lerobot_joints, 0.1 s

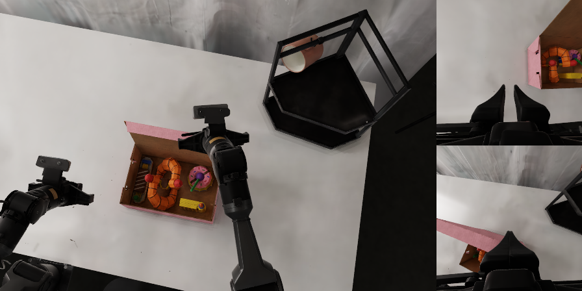R joints 28 103 -108 5 62 6, 434 -73 273, 50 31 -81, 35 -93 -14, 0. L joints -11 63 -45 -4 52 -10, 244 244 169, 39 -9 -92, 1 -100 10, 19. Camera 122 -165 1272, 27 6 -96, 21 -98 0
{"right_j1.pos": 27.8, "right_j2.pos": 103.3, "right_j3.pos": -108.0, "right_j4.pos": 5.5, "right_j5.pos": 61.7, "right_j6.pos": 6.2, "right_grip.pos": 0, "left_j1.pos": -11.0, "left_j2.pos": 62.6, "left_j3.pos": -45.3, "left_j4.pos": -3.6, "left_j5.pos": 52.4, "left_j6.pos": -9.8, "left_grip.pos": 19}

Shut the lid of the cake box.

{"right_j1.pos": 29.3, "right_j2.pos": 100.4, "right_j3.pos": -103.6, "right_j4.pos": 4.8, "right_j5.pos": 62.5, "right_j6.pos": 7.9, "right_grip.pos": 0, "left_j1.pos": -2.8, "left_j2.pos": 53.4, "left_j3.pos": -36.2, "left_j4.pos": -4.5, "left_j5.pos": 47.3, "left_j6.pos": 3.4, "left_grip.pos": 20}
